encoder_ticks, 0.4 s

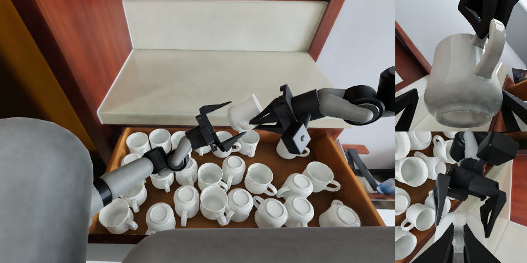R joints -65 83 -73 -126 -24 -32 -16, 392 -84 312, 25 74 -63, 28 57 77, 9. L joints -15 37 -45 -98 -10 -51 0, 448 -50 276, 25 -89 38, -63 -45 -63, 85. Torso joints 703. Base. Camera 64 57 624, 70 -2 -72, -1 -100 1
1313,2987,1223,610,1773,1689,1863,9,1880,2464,1533,930,1933,1467,2044,85,703,0,0,2048

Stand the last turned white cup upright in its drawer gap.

1312,2987,1223,610,1774,1688,1859,0,1880,2464,1536,937,1933,1456,2044,88,703,0,0,2048
